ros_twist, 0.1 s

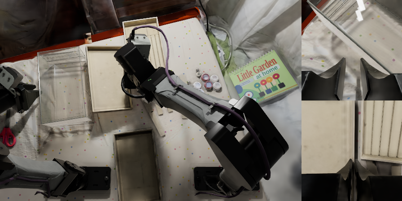R 321 79 49, 53 34 -78, 15 -94 -31, 4. L 277 381 54, 68 -54 -50, -62 -78 -1, 26. Camera 67 5 771, 24 0 -97, 0 -100 0

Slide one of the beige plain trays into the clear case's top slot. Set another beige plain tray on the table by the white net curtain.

right_twist: {linear: {x: 0.000, y: 0.000, z: 0.000}, angular: {x: 0.00, y: 0.00, z: 0.00}}
right_gripper: {position: 0.000}
left_twist: {linear: {x: -0.002, y: -0.001, z: -0.005}, angular: {x: 0.00, y: 0.00, z: 0.00}}
left_gripper: {position: 0.026}
